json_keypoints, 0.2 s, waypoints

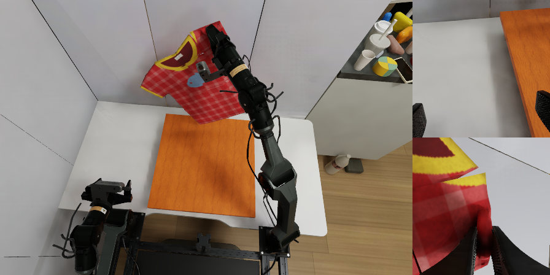R 460 19 658, 77 58 24, -40 15 91, 12. L 106 326 266, 84 7 -54, 6 -100 -5, 100. Camera -104 -17 1090, 47 3 -88, 10 -99 2
{"right": {"points": [367.4, -51.4, 628.9, 466.6, 16.3, 643.6, 454.2, 21.0, 672.2]}, "left": {"points": [5.5, 317.3, 330.3, 109.8, 266.4, 263.1, 102.8, 385.9, 268.5]}}

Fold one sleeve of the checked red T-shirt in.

{"right": {"points": [367.4, -51.4, 628.9, 464.4, 17.2, 648.8, 456.5, 20.1, 667.0]}, "left": {"points": [5.5, 317.3, 330.3, 109.9, 266.3, 263.2, 102.9, 385.8, 268.6]}}
